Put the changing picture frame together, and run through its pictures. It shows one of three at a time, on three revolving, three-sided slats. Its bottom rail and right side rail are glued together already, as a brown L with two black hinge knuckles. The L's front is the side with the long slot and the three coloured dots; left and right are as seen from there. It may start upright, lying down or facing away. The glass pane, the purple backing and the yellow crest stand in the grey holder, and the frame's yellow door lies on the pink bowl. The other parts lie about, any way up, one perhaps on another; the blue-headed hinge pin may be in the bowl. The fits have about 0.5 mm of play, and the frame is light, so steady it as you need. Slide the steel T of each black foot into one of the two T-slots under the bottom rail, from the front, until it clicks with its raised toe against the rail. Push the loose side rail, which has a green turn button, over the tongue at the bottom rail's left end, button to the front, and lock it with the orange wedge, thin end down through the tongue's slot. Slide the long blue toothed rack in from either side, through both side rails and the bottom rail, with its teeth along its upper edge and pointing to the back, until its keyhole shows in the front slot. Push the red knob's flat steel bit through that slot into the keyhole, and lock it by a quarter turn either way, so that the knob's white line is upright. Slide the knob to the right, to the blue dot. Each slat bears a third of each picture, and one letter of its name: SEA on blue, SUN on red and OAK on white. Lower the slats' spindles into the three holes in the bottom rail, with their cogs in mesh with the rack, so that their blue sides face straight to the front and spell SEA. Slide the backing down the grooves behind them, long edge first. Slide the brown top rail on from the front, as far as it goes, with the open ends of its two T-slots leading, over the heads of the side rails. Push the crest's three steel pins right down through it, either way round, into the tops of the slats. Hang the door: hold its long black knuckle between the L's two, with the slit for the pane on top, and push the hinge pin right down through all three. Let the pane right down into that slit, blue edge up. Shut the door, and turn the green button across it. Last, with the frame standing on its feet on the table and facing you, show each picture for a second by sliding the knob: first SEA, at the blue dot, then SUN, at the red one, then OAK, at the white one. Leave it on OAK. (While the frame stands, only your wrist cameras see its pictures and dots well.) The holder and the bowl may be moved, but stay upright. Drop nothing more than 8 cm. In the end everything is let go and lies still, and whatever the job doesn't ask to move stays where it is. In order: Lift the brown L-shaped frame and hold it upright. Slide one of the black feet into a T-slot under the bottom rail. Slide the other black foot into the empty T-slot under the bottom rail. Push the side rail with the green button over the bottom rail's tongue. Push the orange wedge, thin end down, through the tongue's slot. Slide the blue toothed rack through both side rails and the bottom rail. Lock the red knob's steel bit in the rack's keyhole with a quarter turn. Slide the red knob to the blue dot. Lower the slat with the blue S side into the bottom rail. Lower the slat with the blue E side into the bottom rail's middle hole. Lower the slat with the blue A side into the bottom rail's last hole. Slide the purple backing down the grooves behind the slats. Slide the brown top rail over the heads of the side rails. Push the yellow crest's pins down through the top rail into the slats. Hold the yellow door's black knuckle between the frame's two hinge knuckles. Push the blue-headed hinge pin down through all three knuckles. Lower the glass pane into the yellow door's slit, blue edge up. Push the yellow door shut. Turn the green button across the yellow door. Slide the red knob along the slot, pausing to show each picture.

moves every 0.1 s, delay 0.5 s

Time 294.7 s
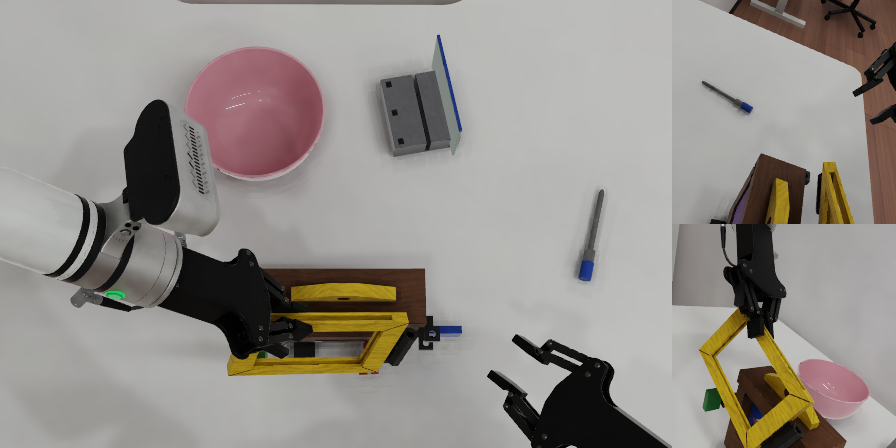C575 R537689271434542562555472578029e621614198 L494688276570571490519469407011e402611248

R512528503475519507500 L533525508499494496490
R512531508475519505500 L530515513e519523513
R512534512475519503500 L522510506
R517535520476520498500e468557501 L511504503
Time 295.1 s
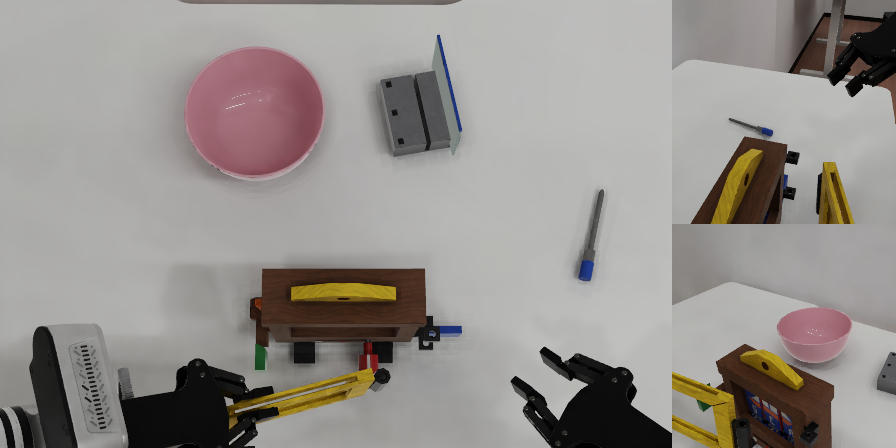C575 R543695270441556558574508567029e622610199 L488698262580555523529499404011e390625212

R520534526477519493500e471552526 L505500501
R522529533481519488500
R525527537484519483500
R523523537486517481500
